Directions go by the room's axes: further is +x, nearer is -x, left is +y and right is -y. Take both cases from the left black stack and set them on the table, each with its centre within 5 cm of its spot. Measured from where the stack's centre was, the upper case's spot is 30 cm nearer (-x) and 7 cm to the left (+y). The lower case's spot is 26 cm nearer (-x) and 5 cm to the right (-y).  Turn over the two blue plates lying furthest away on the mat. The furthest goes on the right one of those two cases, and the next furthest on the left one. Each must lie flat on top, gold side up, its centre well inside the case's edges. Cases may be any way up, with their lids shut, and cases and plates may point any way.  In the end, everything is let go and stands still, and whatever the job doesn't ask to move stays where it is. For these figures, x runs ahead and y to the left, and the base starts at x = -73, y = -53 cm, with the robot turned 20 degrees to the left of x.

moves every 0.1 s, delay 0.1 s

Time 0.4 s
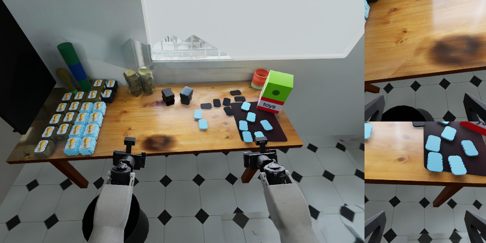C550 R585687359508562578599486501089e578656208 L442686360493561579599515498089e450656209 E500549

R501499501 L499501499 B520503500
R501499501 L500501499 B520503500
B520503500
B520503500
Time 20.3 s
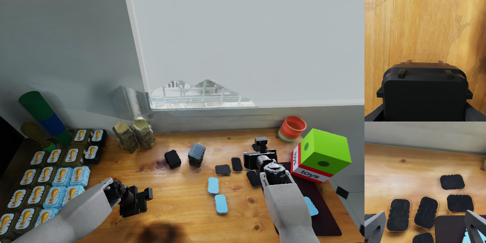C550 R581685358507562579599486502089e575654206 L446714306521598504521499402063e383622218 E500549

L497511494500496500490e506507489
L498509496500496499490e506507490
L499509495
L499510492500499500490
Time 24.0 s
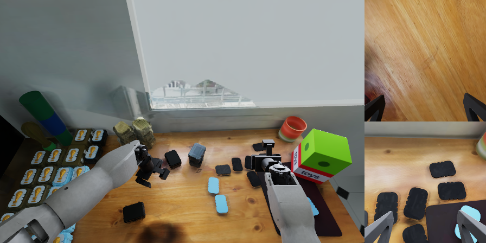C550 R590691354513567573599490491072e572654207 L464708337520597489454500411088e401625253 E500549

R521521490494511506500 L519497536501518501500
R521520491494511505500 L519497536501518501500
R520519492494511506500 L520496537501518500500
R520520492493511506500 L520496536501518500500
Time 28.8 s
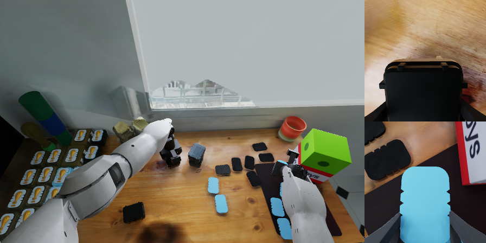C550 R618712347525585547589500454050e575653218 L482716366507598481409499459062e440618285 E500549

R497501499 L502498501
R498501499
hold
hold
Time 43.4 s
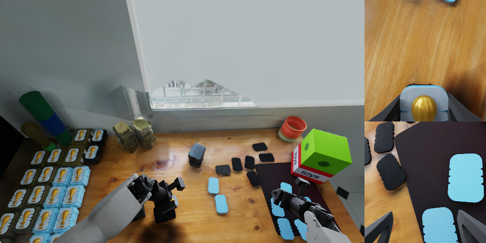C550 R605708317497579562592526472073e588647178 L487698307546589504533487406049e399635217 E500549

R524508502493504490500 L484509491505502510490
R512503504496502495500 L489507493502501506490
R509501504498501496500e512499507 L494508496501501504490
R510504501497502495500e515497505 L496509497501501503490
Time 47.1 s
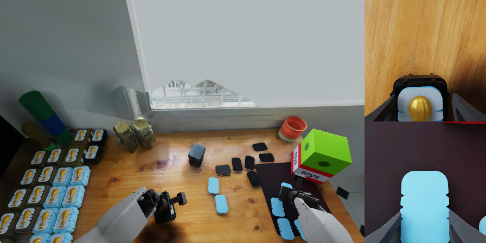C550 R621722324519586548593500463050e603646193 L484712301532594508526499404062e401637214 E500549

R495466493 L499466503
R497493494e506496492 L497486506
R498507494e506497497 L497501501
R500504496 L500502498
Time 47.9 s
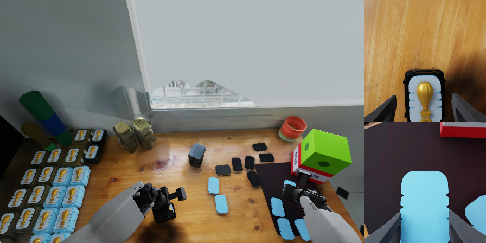C550 R620712322519585549593500463050e604645189 L483702303532594509526500403062e398635215 E500549

hold
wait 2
R486495500505498507490 L509496503496498493513
R473489499509495513490 L518491507493497487513
R467487496510494515490 L524487510491496484508
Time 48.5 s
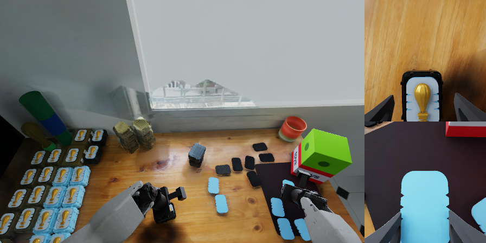C550 R616711322512584553593508465050e605645187 L484702303536593506528495404070e399636215 E500549

R469487496510494514490e512490481 L526487510491497484500
R469486497510494514490e512490483 L526487510491497483500
R470485497510493513490 L524486513492496483500
R469486498510494514490 L524485513492496484500
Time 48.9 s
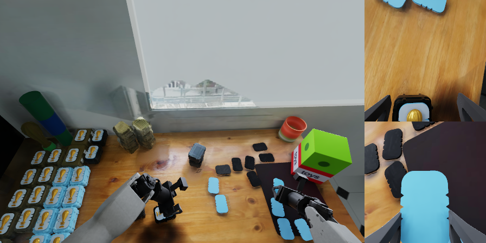C550 R602705322490575565591533476050e608642180 L493697306556583496530476408074e406640216 E500549

R467487498510494515490 L525486511491497484500
R467487497510494515490 L525485512492497483500
R467487497511495515490 L524485513492496484500e527512506
R467487497510495515490 L524485512491496484500
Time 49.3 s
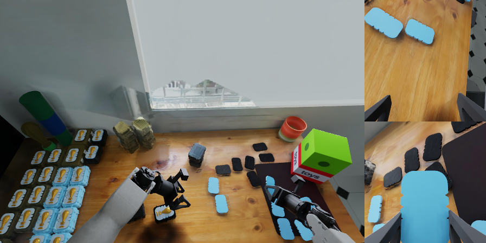C550 R590699321469560574584554491050e609640176 L501693309573568490527458413074e414644218 E500549

R467487498510494515490 L526485511491496483500
R466487498510494515490 L526485512492497483500
R467488498510495515490 L525484512492497483500
R467488498510495515490 L523483514492496484500
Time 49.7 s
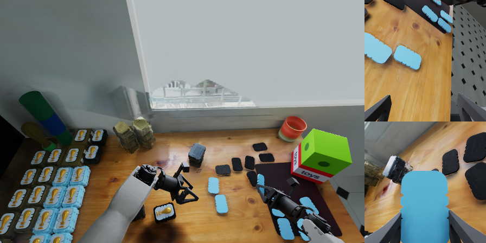C550 R577692321451540578570571508050e607640174 L510688313586548486520442421074e424648220 E500549

R467488498510495515490 L523483514492496484500
R467487499510494515490 L524484512492497483500
R467486501510494516490e480510507 L525484512491496483500
R468484503511495516490e478511510 L524484512491496483500
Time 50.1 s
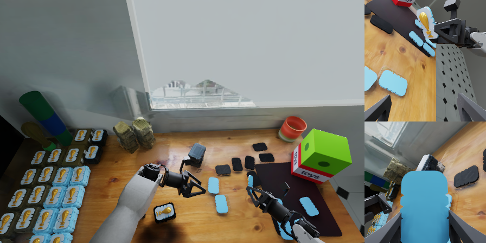C550 R564688318438517577552582524050e603642174 L518683317595527487510429431074e434650222 E500549

R466484503511496516490 L524483512492496483500e525504509
R478491503506497509490 L515488509496498490500e512501507
R483492503505497508490 L512489509496498492500
R483488503507497509490 L511489510496498491500
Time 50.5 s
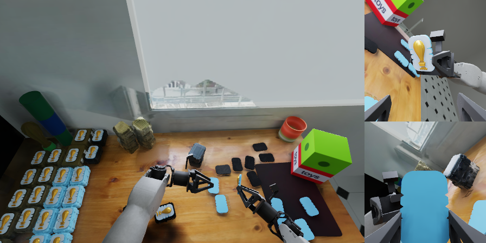C550 R552683317432496573534587536050e596645177 L526679320599507489499421439074e443652224 E500549

R480489503507497509490 L512489510495497489500
R487493503504498506490 L511491505497499493500
R488494503503499505490 L509492505498499494500
R489494502504499505490 L506492506498499494500
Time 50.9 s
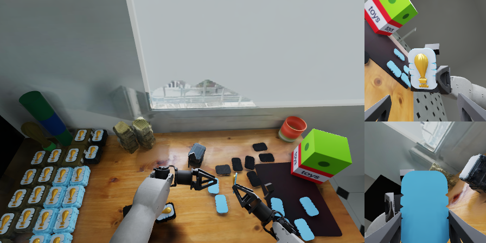C550 R547680317430484570525586544050e594646180 L530677322600497491492418443074e448652225 E500549

R489494503504498505490 L505493507498498494500
R489494503503498505490 L504492506499499495500e501499505
R491494503503499504490 L506491504499499495500e500499505
R492494502503499504490 L505493505499499496500
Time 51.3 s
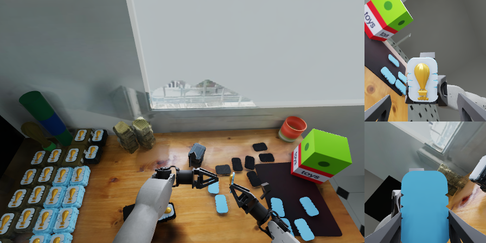C550 R544678317430477568519586548050e592648181 L533675323599489493487417446074e450652226 E500549

R491495502502499504490 L502495506499499497500
R491495502502499504490 L502495506499499496500
R494495502502499503490 L503493505500499497500
R497497503 L502493504
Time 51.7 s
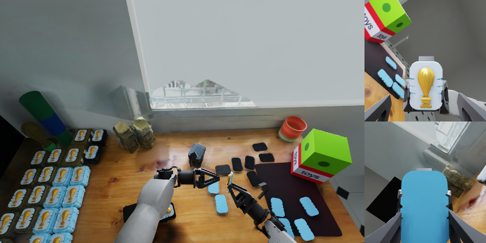C550 R542677317430473566514585550050e590648182 L533675324599487494486416448074e451652226 E500549

R499498503 L500495504
R499498502 L499496503
R498497502 L499496503
R498497502 L499496503
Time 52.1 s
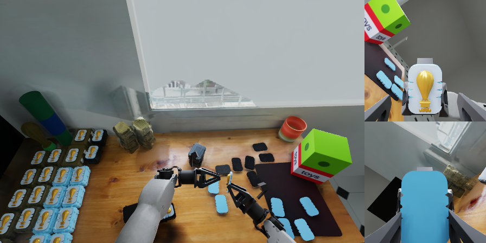C550 R541677317430472566514585551050e590648183 L534674324599486495485416448074e452652227 E500549

R499498501 L500498502
hold
hold
hold
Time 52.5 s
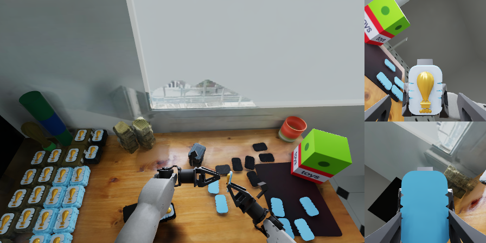C550 R541677318430472566513585551050e590648183 L534674325599486495485416448074e452652227 E500549

hold
L510498499
L518497498
L521497497
L518498496
L514499497
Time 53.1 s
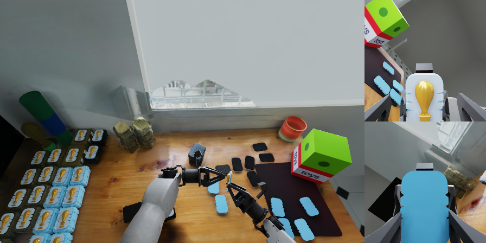C550 R541677318430471566513585551050e590648183 L539672325599485495484416448074e455652227 E500549

L510501497
L508502497e497500502
L509502497e496500502
L508500498
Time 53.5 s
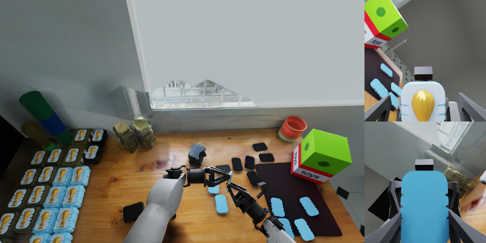C550 R541677318430471566513585551050e590648183 L544672323599484495484416448074e457652227 E500549

L504500502
L504500501
L503500500500500501460
L502501500500500501460
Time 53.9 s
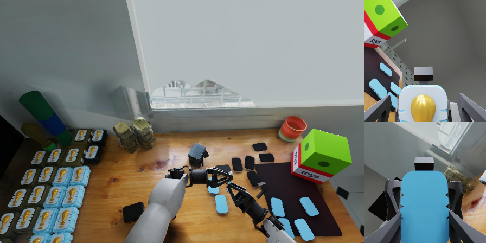C550 R541677318430471566513585551050e590648183 L545672323599485495484416448067e457652227 E500549

L501501499500501501460
L501500499500501501460
L500501500500500501460
L500501500500500500460
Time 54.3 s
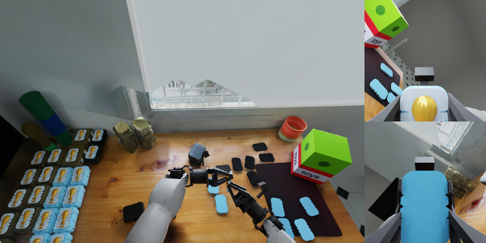C550 R541677318430471566513585551050e590648183 L546672324599485495485416448049e457652227 E500549

hold
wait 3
R499500500500500500517
R500500500500500500517
R500501500500500500515
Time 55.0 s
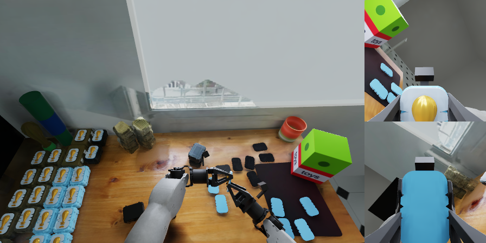C550 R541677318430471566513585551057e590649183 L546672324599485495485416448049e457652227 E500549

hold
hold
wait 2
R510504491 L486503499502501503490
R520508482 L471506497503501506490
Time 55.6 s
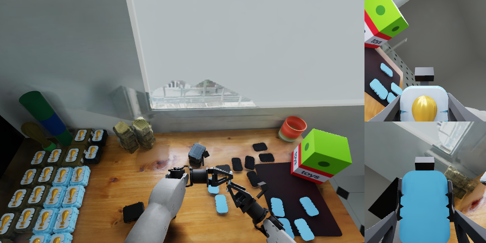C550 R541676317430471565513585552065e590648183 L546672323599485495485416448049e455652227 E500549

R526512476 L461510497504502508490
R526516472 L457515496506502512490
R527515473 L461516492508503515490
R517509484 L463514490508503516490
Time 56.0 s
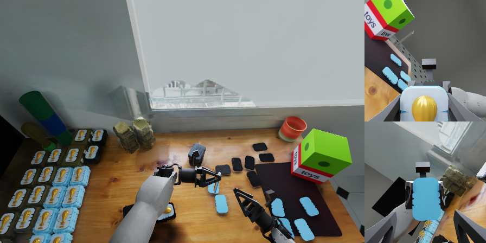C550 R549679309431470565512585552065e593646178 L532674323600497492493419442049e445651227 E500549

R507505494 L464514489508503515490
R501501499 L463516488508503516490e456490495
L462517488508503516490e455488495
L460515490508503516490
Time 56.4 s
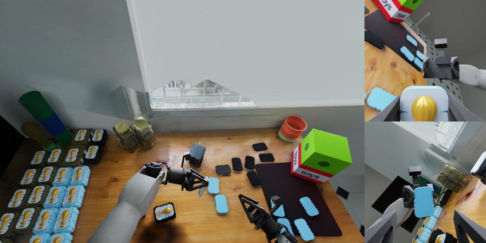C550 R552682306431471566513585551065e595645175 L520678319597519488506426433049e430648225 E500549

L459514493508502516490
L462514491508503515490
L463515489508503515490
L463516489508503515490
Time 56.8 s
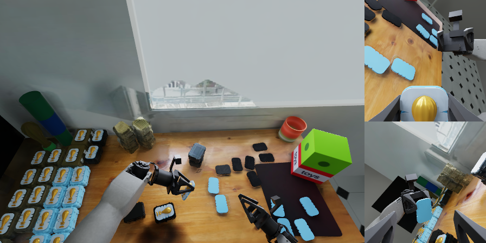C550 R552682306431471566513585551065e595645175 L505683317591540488518437425049e415644224 E500549

L462515488508503515490
L462515489508503516490
L462514489508504516490e466481493
L462514489508504515490e468480493
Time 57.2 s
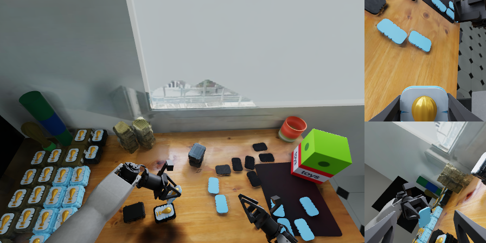C550 R552682306431471566513585551065e595645175 L491688313580559490527450418049e403638221 E500549

L461513491508503515490
L461513491508503515490
L462513489508503515490
L462513489508503515490
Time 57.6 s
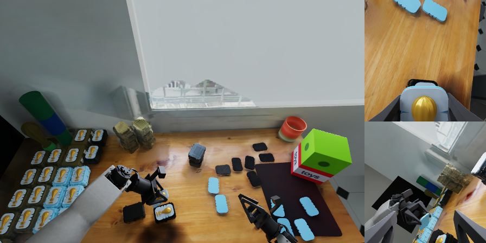C550 R552682306431471566513585551065e595645175 L477692311566575495532466411049e393631218 E500549

L463514488508504515490
L463514488508504515490
L463513489508503515490
L476508491504502509490
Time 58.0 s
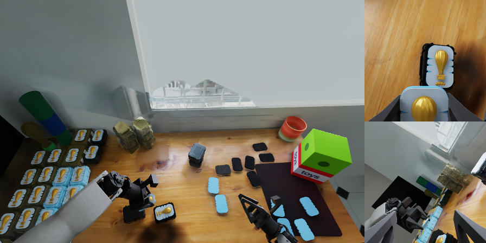C550 R552682306431471566513585551065e595645176 L462697308549587503533484407049e384624215 E500549

L480508491503502508490
L479509494504502509490
L480509492505502509490
L484507493503502506490
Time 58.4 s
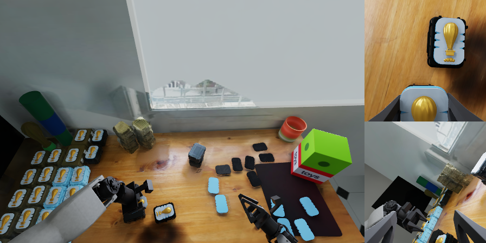C550 R552682306431471566513585551065e595645176 L454699306539592507532493406049e380620212 E500549

L490509494501501504490
L493511497501501503490
L494512498
L494511497501500502490
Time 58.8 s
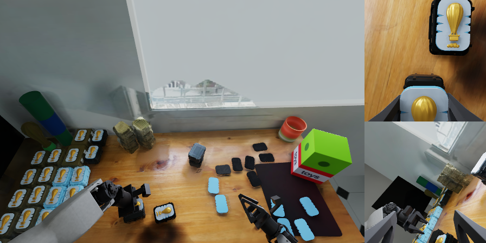C550 R552682306431471566513585551065e595645176 L451702304534593508531497405049e378618211 E500549

L495510498
L497510497501501502490
L496510497
L497508498
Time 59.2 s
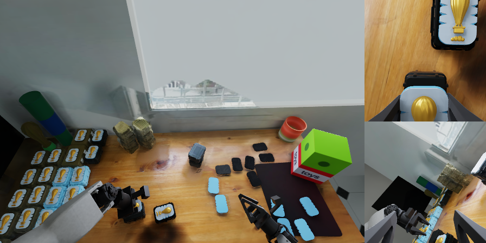C550 R552682306431471566513585551065e595645176 L449705304533594509531499405049e379618211 E500549

L498505499
L499504499
L499503499
L499503499
L499503499
L499502499
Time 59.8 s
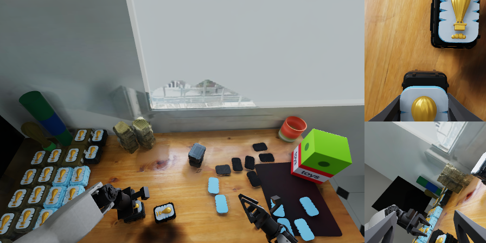C550 R552682306431471566513585551065e595645176 L448706304532594509531499405049e379618210 E500549

L499502498
L499501499
L500501500
hold
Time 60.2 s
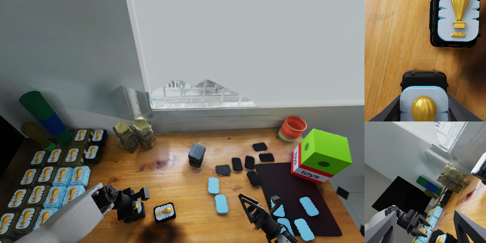C550 R552682306431471566513585551065e595645176 L448706303532594509531499405049e379619210 E500549

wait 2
L501508500501501501490
L501517500501502501490
L502518499
L502511501
L501502504500500500515
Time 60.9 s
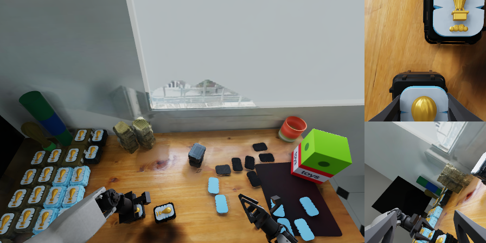C550 R552682306431471566513585551065e595645176 L449713302531595509529499404049e381620210 E500549

L500499504501500500515
L500499503501500500514
hold
hold
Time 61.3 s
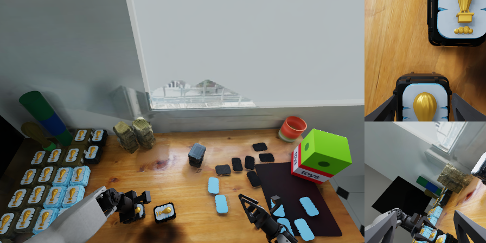C550 R552682306431471566513585551065e595645176 L449713303531594510529500404062e381621210 E500549

hold
hold
L500479500500500500517
L500457500500500500517
L500443500500500500510
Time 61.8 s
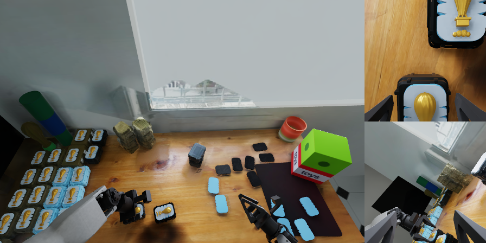C550 R552682306431471566513585551065e595645176 L450709303532594510528501404073e380620210 E500549

L497444500
L499469497
L501491495
L502503493497500499500
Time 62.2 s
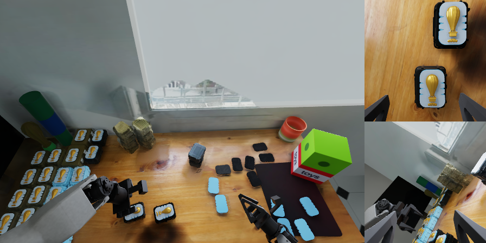C550 R552682306431471566513585551065e595645176 L448690305530595512528504404078e373612211 E500549

L503502494
L502501497
hold
hold
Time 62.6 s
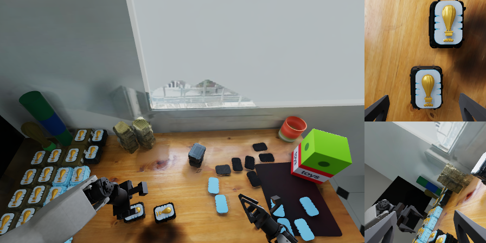C550 R552682306431471566513585551065e595645176 L449691304531595511528502404078e373612211 E500549

hold
hold
hold
hold
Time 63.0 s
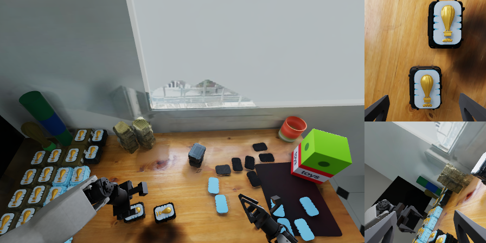C550 R552682306431471566513585551065e595645176 L449691304531594510528501404078e373612211 E500549

hold
hold
hold
hold
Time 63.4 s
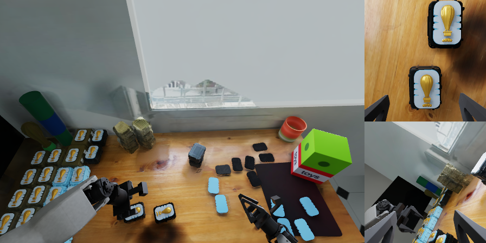C550 R552682306431471566513585551065e595645176 L449691303531595510528501404078e373612211 E500549

hold
hold
hold
hold
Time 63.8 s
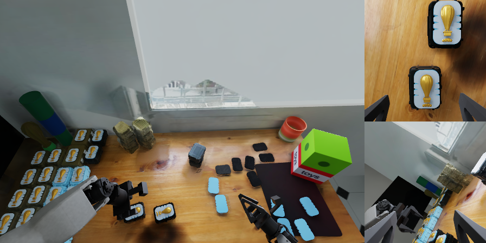C550 R552682306431471566513585551065e595645176 L449691303531595510528501404078e373612211 E500549

done
